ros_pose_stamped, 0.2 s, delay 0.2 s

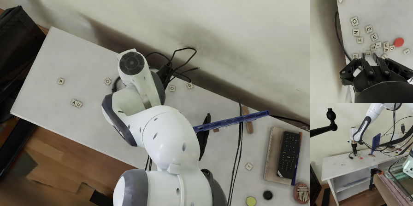R 564 280 15, 0 0 -100, -100 -5 0, 37. Camera 381 127 1266, 12 6 -99, 43 -90 0
pose: {position: {x: 0.5635, y: 0.2801, z: 0.0146}, orientation: {x: 0.723, y: -0.691, z: 0.000, w: 0.001}}
gripper: {position: 0.0374}

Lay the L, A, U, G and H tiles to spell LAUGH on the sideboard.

pose: {position: {x: 0.5631, y: 0.2775, z: 0.0144}, orientation: {x: 0.724, y: -0.689, z: 0.001, w: 0.002}}
gripper: {position: 0.0381}
